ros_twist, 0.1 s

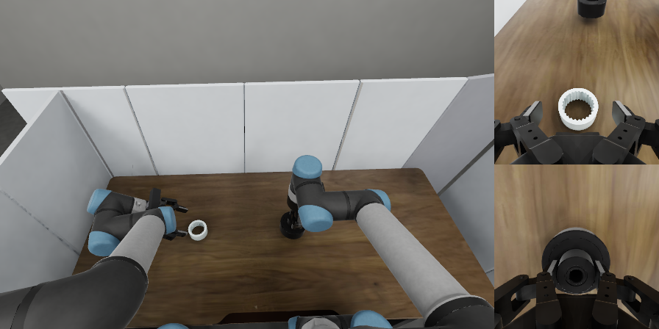R 363 -121 91, 1 0 -100, -100 5 -1, 41. L 379 263 86, 6 -76 -64, -100 -8 0, 85. Camera -84 60 912, 66 -3 -75, -6 -100 -1

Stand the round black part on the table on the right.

right_twist: {linear: {x: 0.024, y: -0.267, z: -0.029}, angular: {x: 0.00, y: 0.00, z: 0.00}}
right_gripper: {position: 0.001}
left_twist: {linear: {x: -0.003, y: -0.003, z: -0.005}, angular: {x: 0.00, y: 0.00, z: 0.00}}
left_gripper: {position: 0.085}
